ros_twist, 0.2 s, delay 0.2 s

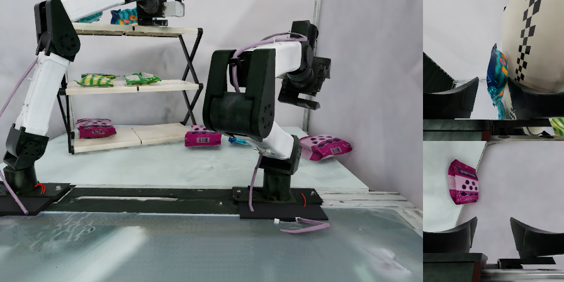R 205 -450 239, 84 -39 -37, 26 -30 92, 84. L 497 103 493, 100 4 -7, -7 0 -100, 70. Camera -605 -178 324, 96 4 -28, 4 -100 0

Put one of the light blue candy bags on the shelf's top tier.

right_twist: {linear: {x: 0.074, y: 0.078, z: -0.059}, angular: {x: 0.02, y: 0.03, z: 0.16}}
right_gripper: {position: 0.084}
left_twist: {linear: {x: -0.120, y: -0.014, z: 0.029}, angular: {x: -0.03, y: -0.07, z: 0.00}}
left_gripper: {position: 0.080}
